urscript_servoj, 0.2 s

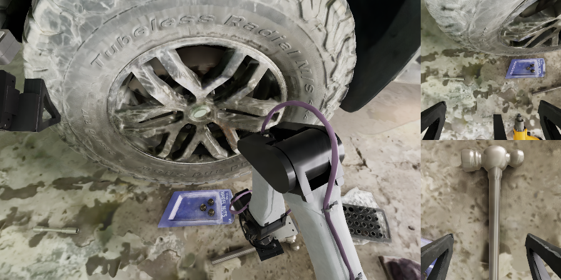R joints 26 143 37 15 19 100, 218 -183 124, 12 -30 -95, -96 -29 -4, 71. L joints 13 74 91 -79 5 10, 272 273 617, 47 1 -88, 2 -100 0, 90. Camera 45 -3 872, 59 -1 -81, -1 -100 1
servoj([0.4575, 2.4940, 0.6432, 0.2576, 0.3289, 1.7467]) # right
rq_move(54) # right
servoj([0.2198, 1.2899, 1.5841, -1.3850, 0.0958, 0.1763]) # left
rq_move(0) # left

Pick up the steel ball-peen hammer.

servoj([0.4664, 2.5111, 0.6483, 0.2219, 0.3440, 1.7577]) # right
rq_move(57) # right
